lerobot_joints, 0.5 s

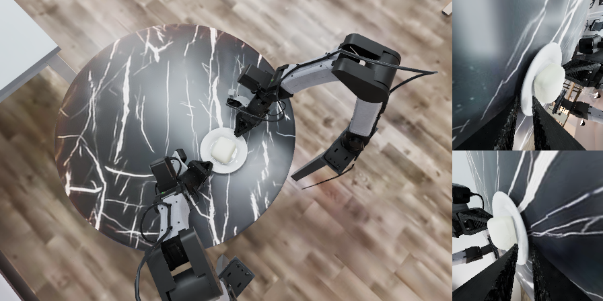R joints 18 109 50 -12 -46 26, 291 -89 20, -1 75 -66, -1 -66 -75, 23. L joints -22 109 50 -7 43 -32, 286 65 20, 0 -74 -67, 1 -67 74, 23. Camera 136 147 910, 16 -18 -97, -73 -68 0
{"right_j1.pos": 17.8, "right_j2.pos": 108.8, "right_j3.pos": 49.8, "right_j4.pos": -12.1, "right_j5.pos": -46.5, "right_j6.pos": 25.9, "right_grip.pos": 24, "left_j1.pos": -22.2, "left_j2.pos": 108.8, "left_j3.pos": 49.5, "left_j4.pos": -7.3, "left_j5.pos": 42.8, "left_j6.pos": -32.3, "left_grip.pos": 24}

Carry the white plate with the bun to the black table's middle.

{"right_j1.pos": 18.2, "right_j2.pos": 109.7, "right_j3.pos": 49.8, "right_j4.pos": -11.7, "right_j5.pos": -46.0, "right_j6.pos": 26.2, "right_grip.pos": 4, "left_j1.pos": -22.5, "left_j2.pos": 109.7, "left_j3.pos": 49.1, "left_j4.pos": -6.5, "left_j5.pos": 42.5, "left_j6.pos": -32.4, "left_grip.pos": 6}
